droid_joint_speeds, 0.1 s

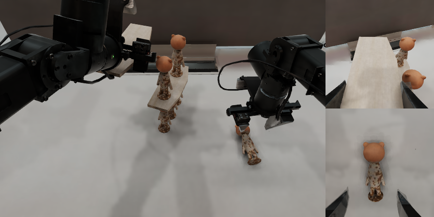R joints 10 132 123 -77 1 5, 459 -228 90, 7 -2 -100, 9 -100 2, 65. L joints -25 107 101 -22 -8 -3, 521 86 287, 83 -26 -49, -30 -95 0, 69. Camera 71 8 603, 66 0 -75, 0 -100 0

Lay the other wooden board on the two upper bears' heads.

[0.00, 0.00, 0.00, 0.00, 0.01, 0.01, 0.25, -0.31, 0.86, 1.25, -0.33, -0.11, -0.04, 0.68]
